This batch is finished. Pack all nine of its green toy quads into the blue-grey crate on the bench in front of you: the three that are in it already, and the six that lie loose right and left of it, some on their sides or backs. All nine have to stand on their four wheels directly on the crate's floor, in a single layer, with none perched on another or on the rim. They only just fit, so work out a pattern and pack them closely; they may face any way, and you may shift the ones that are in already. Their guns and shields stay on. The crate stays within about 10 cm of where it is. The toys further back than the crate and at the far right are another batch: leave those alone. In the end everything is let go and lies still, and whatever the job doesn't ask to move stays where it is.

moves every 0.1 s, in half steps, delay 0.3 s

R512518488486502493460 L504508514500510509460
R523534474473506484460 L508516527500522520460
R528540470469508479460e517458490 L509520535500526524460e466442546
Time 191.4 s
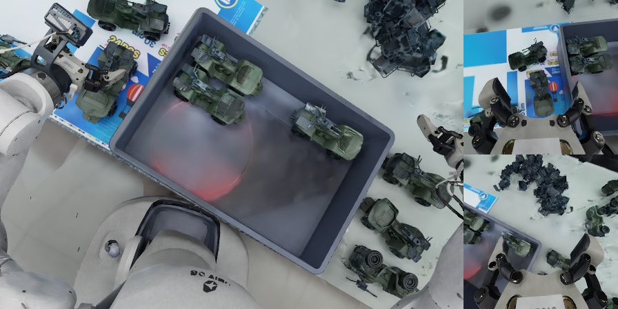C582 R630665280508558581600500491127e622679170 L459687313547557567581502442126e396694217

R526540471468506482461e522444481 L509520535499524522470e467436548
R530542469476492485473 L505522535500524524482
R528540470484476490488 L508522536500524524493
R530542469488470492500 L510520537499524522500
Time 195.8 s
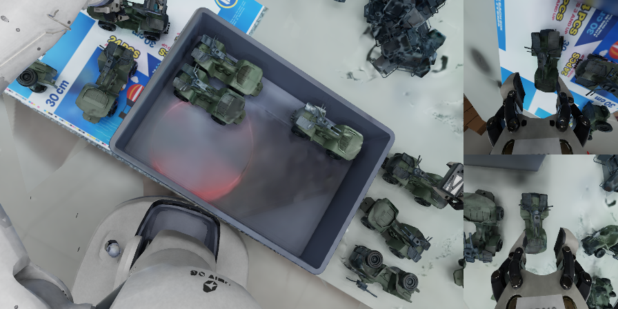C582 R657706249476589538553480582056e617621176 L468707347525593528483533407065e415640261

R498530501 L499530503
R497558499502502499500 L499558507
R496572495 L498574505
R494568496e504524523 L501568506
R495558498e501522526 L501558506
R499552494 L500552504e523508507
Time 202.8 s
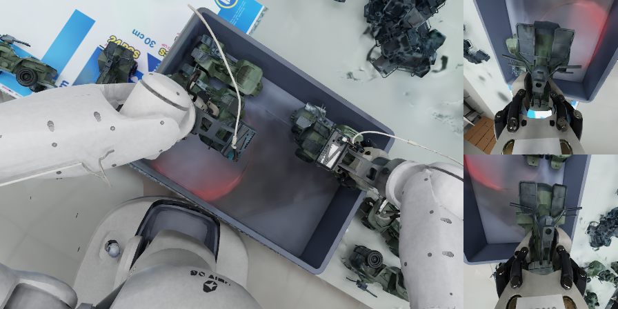C582 R580688263473589536550481585032e566588182 L509685279534593516450532419026e420597244

R495576494
R495578494
R495572494
R494568492
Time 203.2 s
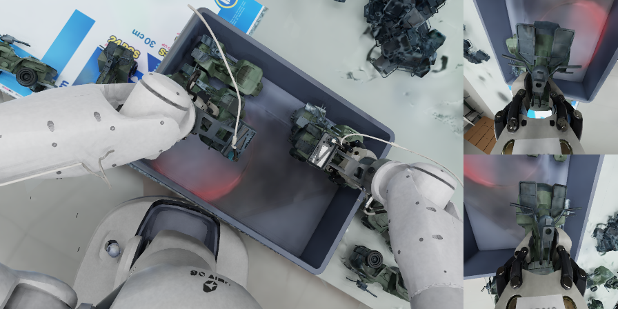C582 R580702263473589536550481585032e571592188 L509685279534593516450532419026e420597244

R495560494e532526523
R495554494e532526518
R494544496 L499500498499498503490
R496540495 L499500498495496504490
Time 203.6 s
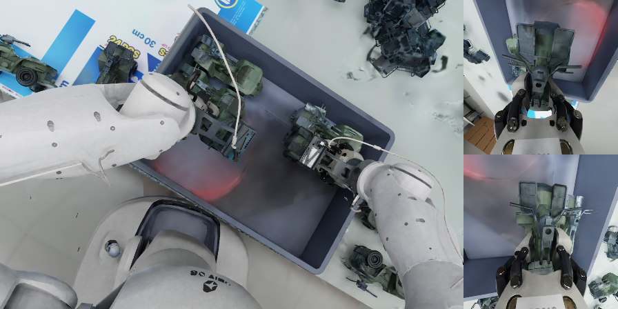C582 R581715263473589535550482585032e575597194 L509685279534593516450532419026e420597244

R497534497 L500500500495496504490
R497530497 L499498503495496504490
R497526497 L498500501494496505490
R497524497 L498500501494496505490
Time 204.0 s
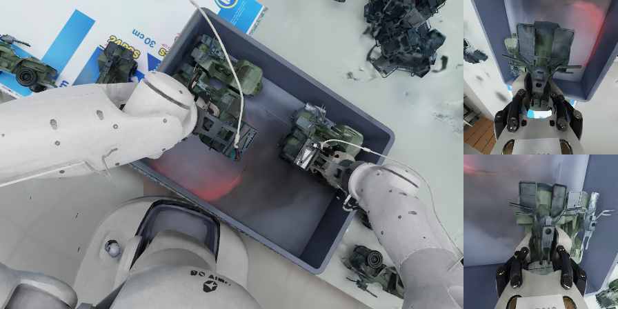C582 R580722262473590535550482585032e579601198 L510685279532594515451530418026e421596244

R497514497498498501514 L497502499494496505490
R497506497500498500511e513504499 L496502500494494505490
R496504500500500500514e512502497 L496502502494494507490
R497504497498500501506 L496502502494496507490
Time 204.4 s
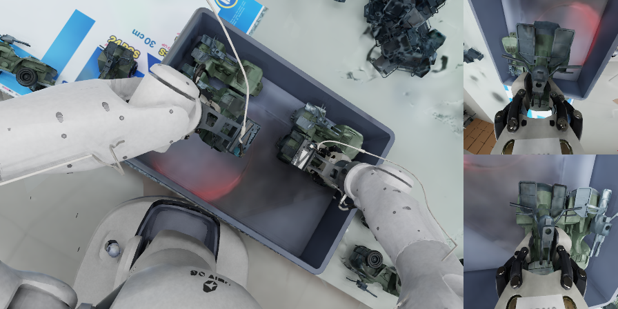C582 R580726262472590535549482585033e580603200 L510684279529595511452525416026e424595244

R496476495498500501506 L498502501494496505490
R498452496 L496502502494494505490
R502432499 L496502502495494504490
R504428498 L496502500495496504490
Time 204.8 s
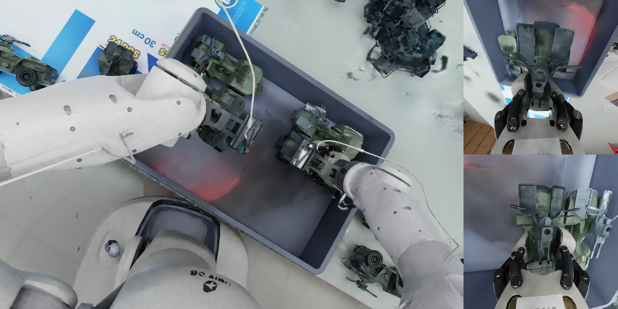C582 R580725262472590534549483585048e581602198 L510684279526596508454519413026e427594244

R505448498e504476461 L496504500495498504490
R509450496e510478458 L496502502495496504490
R507438490 L496504500495496504490
R512430492 L496504502497496503490e503506507
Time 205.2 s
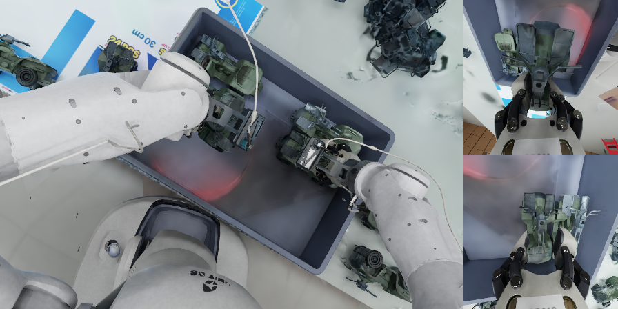C582 R581712262473590535550482585050e579596191 L509683279523597506456516412026e428594244

R523438487502500499506 L497502499495496504490
R531448486502500499506 L501500497495496502490
R529458487
R522466490e517494466 L497502499497498503490
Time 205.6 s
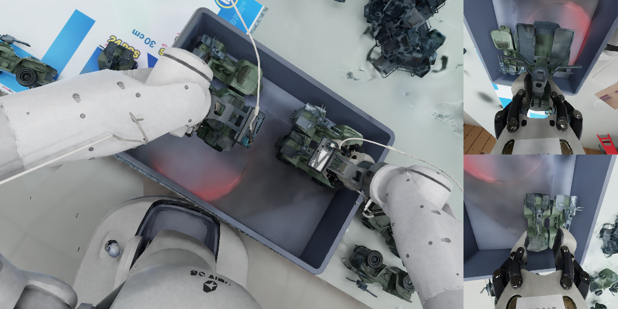C582 R583700260472590534549483585052e579592183 L509684279521598503458512410026e430594245

R510482493e516498477 L497504499
R510490493 L498504501
R515494489 L497502499
R517494488 L497500499497498503490e499508507
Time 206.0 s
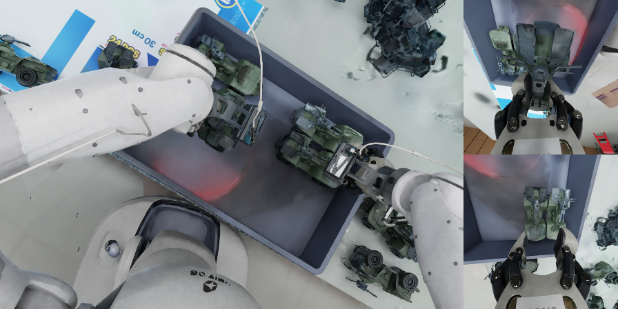C582 R587693258472589535550482585055e581590177 L509683279520598502459510410026e431594245

R514494492 Le500510509
R512496492 L504498500
R512496492
R512496492 L500500500498498501490
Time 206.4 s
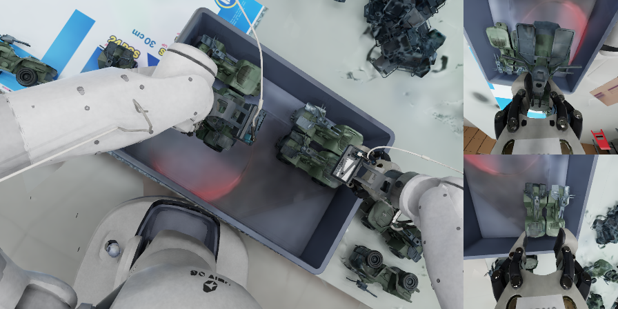C582 R590691256472589535549482585055e583590174 L509684279518598501459509409026e431594246

R512496492
R508498494
R504500498
hold
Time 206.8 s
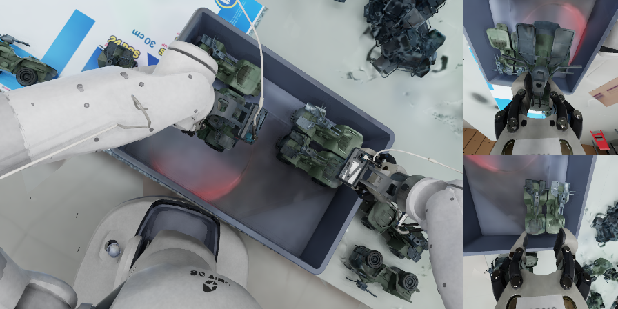C582 R592691254472589535549482585055e584590173 L509684279518598501460508409026e431595246

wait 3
L497508499498500501490
L496516500499502503490
L496540502
L498562501
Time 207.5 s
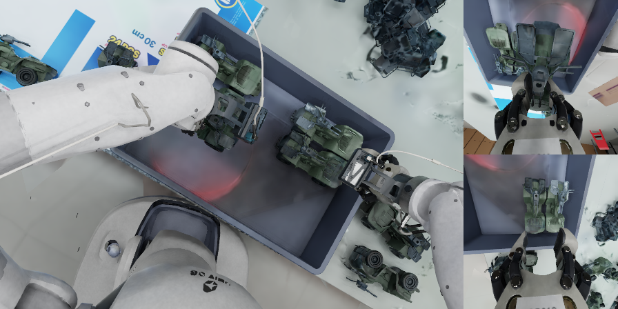C582 R593690254472589535549482585055e584590172 L509684279518598500460508409026e431596247

L496574495e498540534
L495574494e498544534
L499572492
L501572493
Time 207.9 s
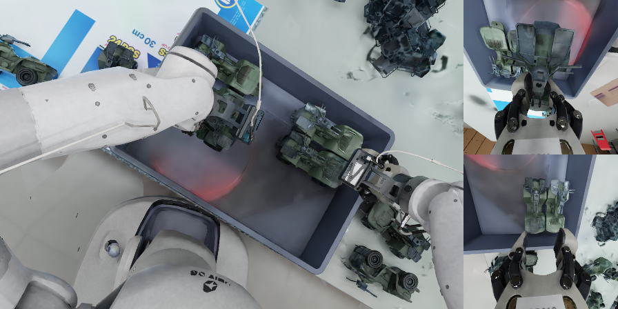C582 R593690254472589535549482585055e584590172 L508694280517599501459508409026e432600250

L498568495
L496566495
L496556495e501538522
L496550495e500538520
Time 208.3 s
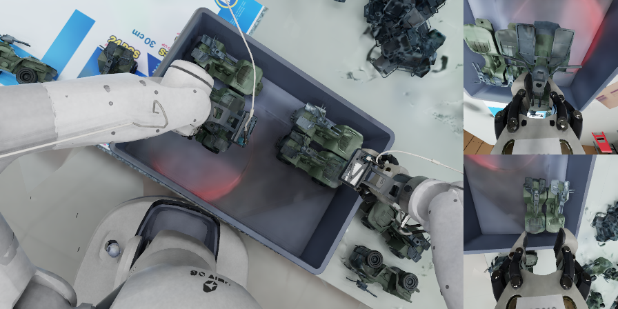C582 R593690254472589535549482585055e584590172 L509708279517598501459508409026e433607256

L501540497
L502536499
R484496503495504504500e477494513 L500530500
R469494505493510508500e467492519 L497528499
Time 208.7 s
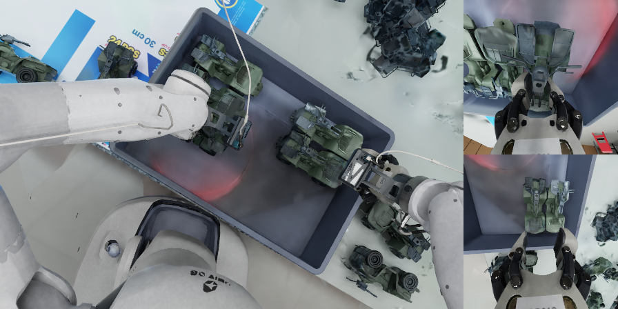C582 R593690254472589535549482585055e584589173 L508718279517599500459507409026e434613259

R464492508490512507500 L497524499
R461492507488512508500 L497522499
R460490509491512509500 L499514503500500500517
R463492510491512509500e478498514 L500508504500498500517
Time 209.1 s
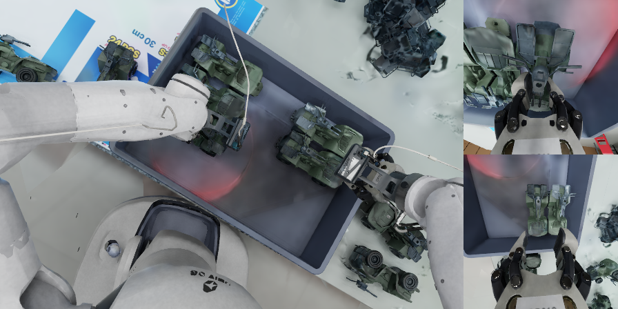C582 R587689255469590532555489583055e579589175 L509723278517599500459507409026e435616261

R462492508489512509500e483500512 L501502506500498500520
R457490511491510509500 L500502504498500501509
R458490510491510509500 L498474501498500501506
R460492509489512509500e483500512 L500448500
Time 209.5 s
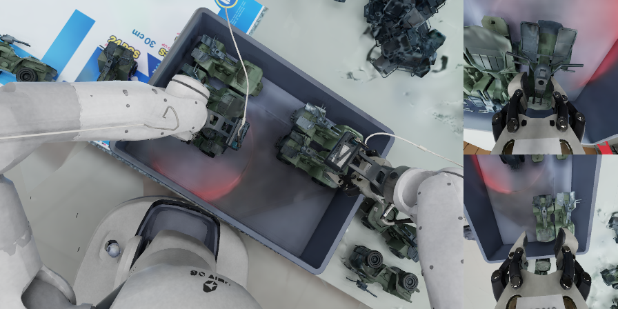C582 R579688256465590528563500577055e573588179 L509725279517598500460507409044e436617261

R468494508490512507500e499502503 L495430504e465480485
R465490509493508508500 L489426505e458482486
R473492508496506506500 L492442501498500496500
R477496508495508504500e508502499 L483446506498500496505
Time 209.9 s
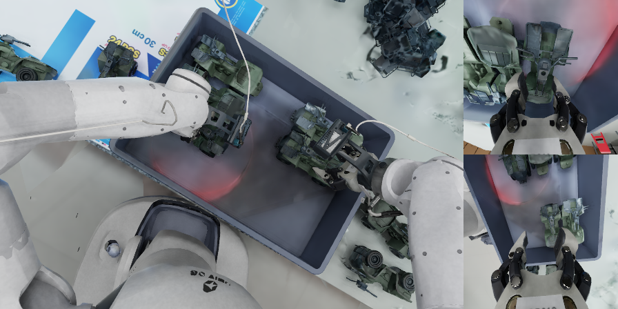C582 R571686258462589524569511571055e568588181 L508716280516599499460506409049e433614260

R474494505492510506500e520502495 L465446509499498498505
R468492508495506509500 L464448512
R467492510495508509500 L454460514498498501500
R463492510491512509500 L444466517
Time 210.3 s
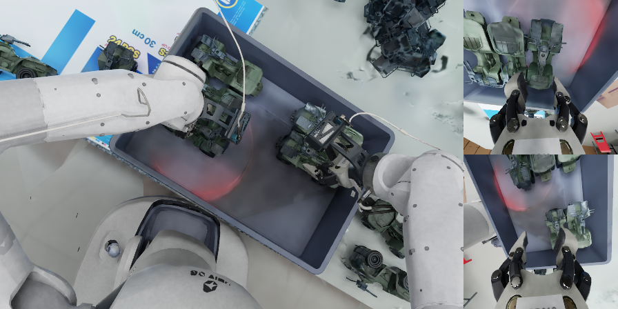C582 R565685259459589522573517566055e567588182 L504704281518598498460506408053e426611256

R460492509488512508500e530506498 L435476521499498498500e435518483
R460492509489512509500e553508491 L432484520e433526482
R450484511493510514500 L433492517497498497500
R452488511492510510500 L436496518
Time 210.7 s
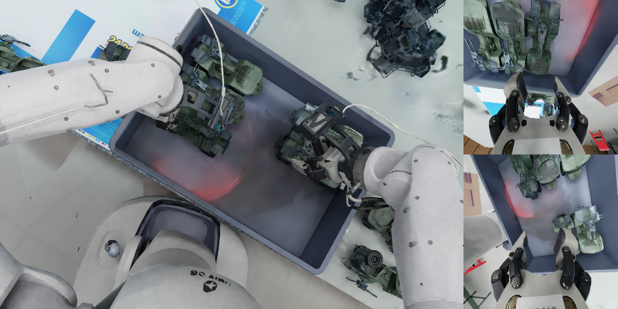C582 R559684261456588520577525558055e568589183 L493697285518598498461505408054e416610252

R458490510489512509500e526510504 L430504520497498499540
R458492510490512511500e535510504 L430506520497498499540
R452486511491512515500 L430510520497496499538
R454490510490512511500 L430512520497496499519
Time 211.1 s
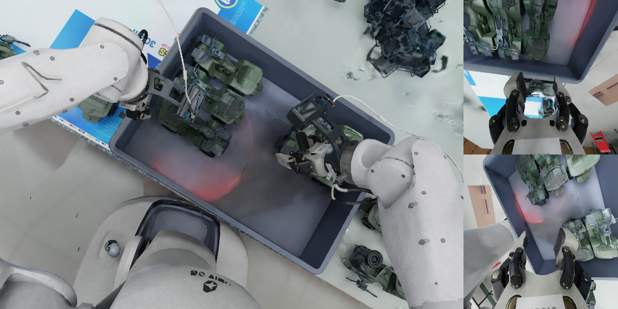C582 R550681262451586517580535549055e573590183 L480696288519598496460504408067e405614248

R458490510491512509500 L432514520497496499508e523418463
R458492508491512509500 L429514519
R456492509492512510500 L408512524497498503500e551404468
R458492510489510509500e509508511 L400512527497494503500e531442477
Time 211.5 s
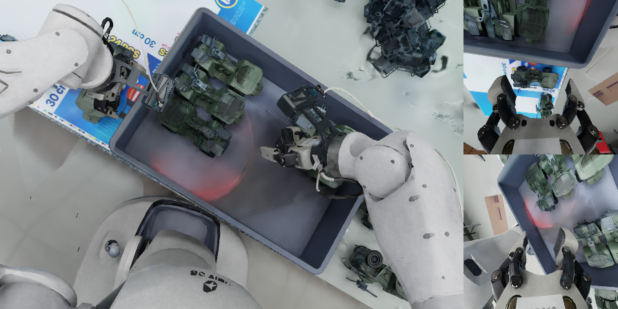C582 R540679264445582516580546539055e576591185 L469698292523597495462504408105e401613244

R458492510489512509500e510510513 L410514523500494504500
R455488512491512513500 L421514520499496503500
R458490508492512510500 L431514518e504496500
R458490508491512509500 L426514520498496501500
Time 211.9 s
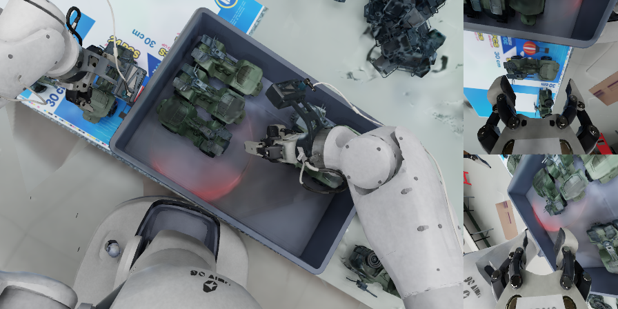C582 R532677266441579515580554527055e576592187 L453700297521598494462503407105e407601240

R456490509489512509500 L426514520
R458492508490512511500 L429516519497496497500e494512507
R458492508490512511500e506508513 L429516519e500512511
R458492510491512509500e506510513 L425516518
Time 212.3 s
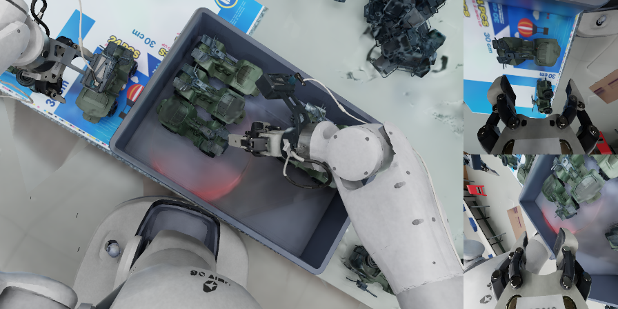C582 R523675268436575515577562516055e576593189 L439702301522597494463502407105e405602240

R458490510492512510500 L435514516496496500500
R475492507494506507500 L458512510
R480496505495506504500 L465510509e524494515
R478496505495506504500 L467508509e532490516
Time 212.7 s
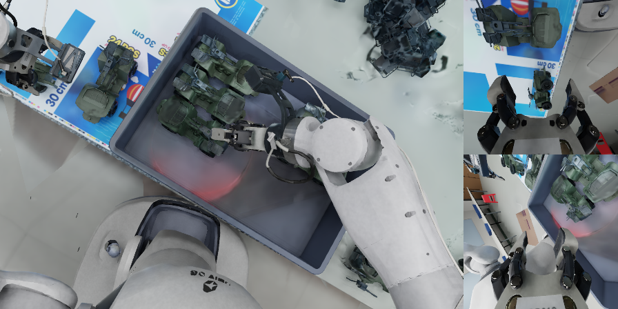C582 R515673270432572516573568504055e576595191 L426704305523597492464501407105e405604241

R477498504495506504500 L457510506
R483498506495506504500 L466510502
R486498504 L477506502e524496515
R490498502499502503500 L481506502e534494517
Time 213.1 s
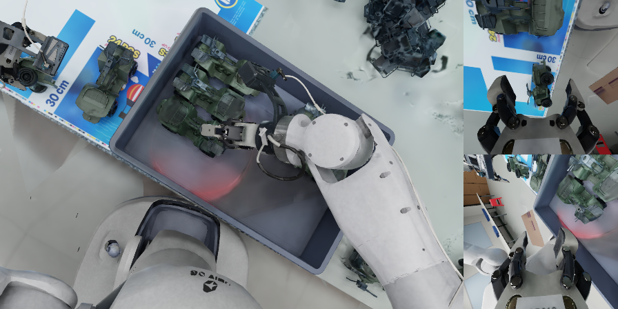C582 R511672270430570516571571499055e576595192 L420706307523597491464500407105e408605244

R491498504499504503500 L476506500
R491500504 L478506499
R492500501496502502500 L483506501
R492500501 L483506501e524502515
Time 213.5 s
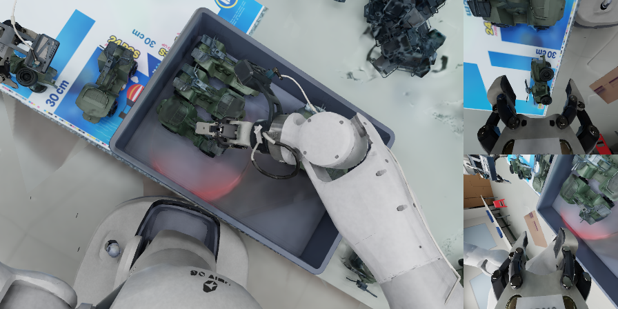C582 R509672271429569517569572497055e575596193 L416706308524597491465500406105e411605246

R493500503498502501500 L487504499e532498516
R494500501 L485504496
L491504495
L497502497
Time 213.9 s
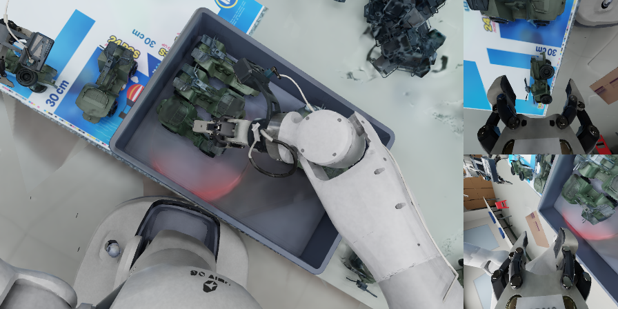C582 R508672271429568516568573495055e575596193 L414707309524597492465501407105e413605248

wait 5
L499530498
L499560498497500499500
L499570494
L501566497
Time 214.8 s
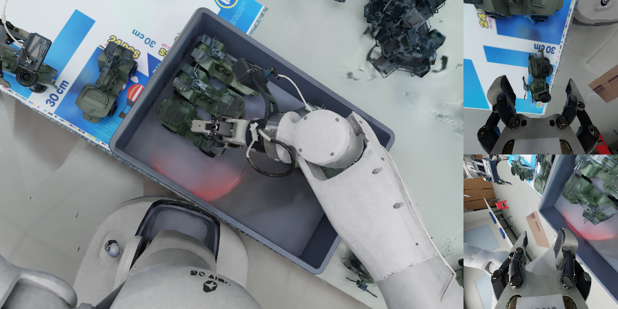C582 R507672271429568516568573494055e575596193 L413709309523597492465500406105e415607250

L502556499
L502550499
L500542500
L500538500
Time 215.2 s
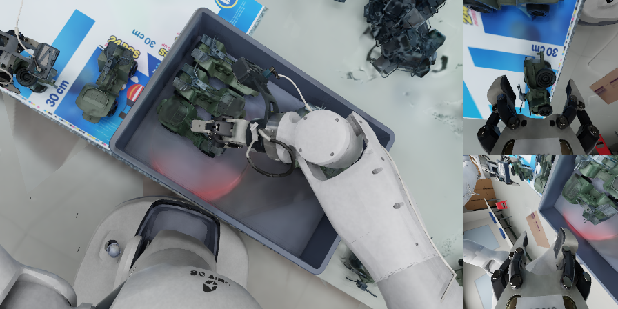C582 R507672271429568516568573494055e575596193 L413722308523597490465499406105e414613253

L500520500502500499460
L500506500502500499460
L502500499499500498460e508500503
L502502499500500500460e509500505
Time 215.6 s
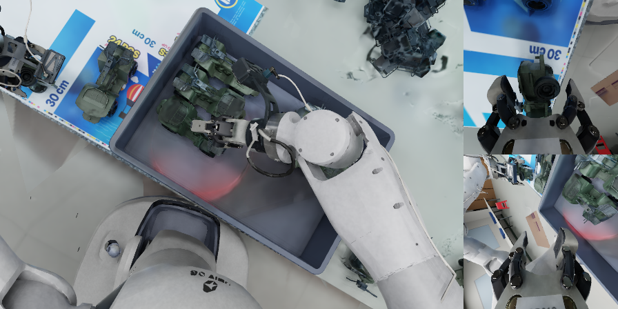C582 R507672271429568516568573494055e575596193 L413729308523597490465499406092e415617255

L500502500500500500460
L499502498500500500460
L499474498
L499446498
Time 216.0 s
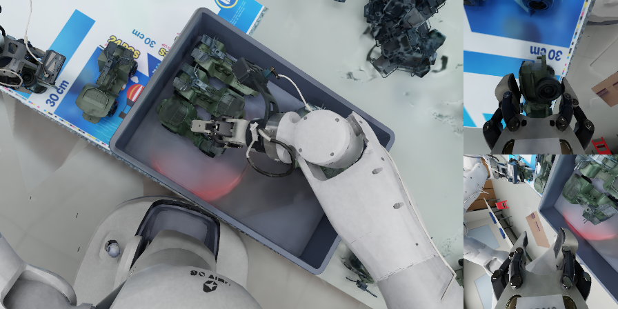C582 R507672271429568516568573494055e575596193 L413729308524597491465500406082e415617255

L503418503
L508408503
L519398494
L531392486
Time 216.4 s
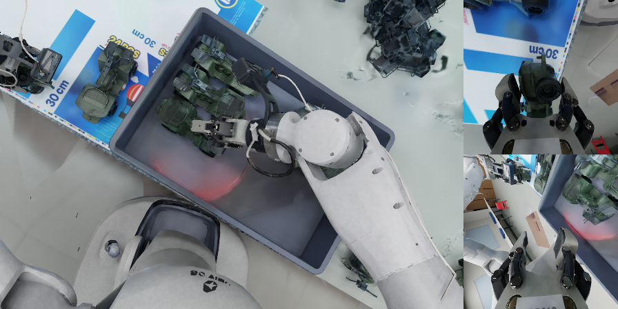C582 R507672271429568516568573494055e575596193 L413720307524597490465499406082e415611252

L543400478503506497490
L548414474506514493490
L550432469510522489490e521446455
L552442470513528485490e515456456
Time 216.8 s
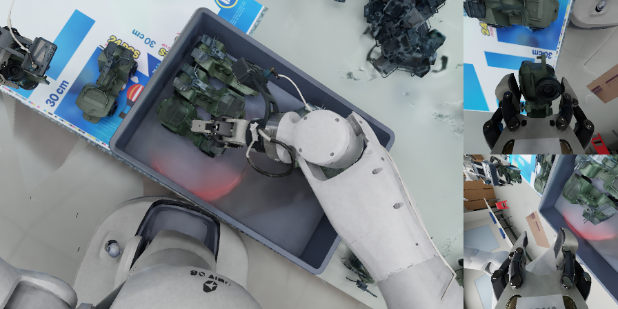C582 R507672271429568516568573494055e575596193 L419700304525596490463500407081e417599245

L549454467509528487490
L551458468510528484490
L556462468510528484490
L560464467510528484490
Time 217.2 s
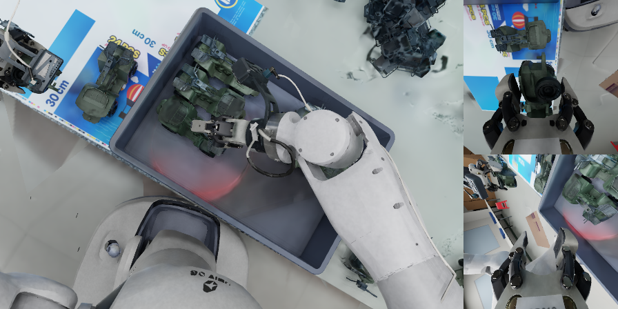C582 R507672271429568516568573494055e575596193 L429689297531595491447510416081e419590236

L561468466510528484490
L561470464512530483490
L561472464512530483490
L561474464510528484490
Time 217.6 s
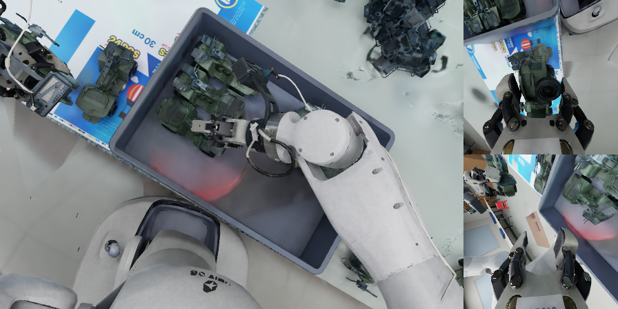C582 R507672271429568516568573494055e575596193 L440683291540591491433522429081e417586228

L560476462510528484490
L562476461510530484490
L562478461510530484490
L564480462510530484490
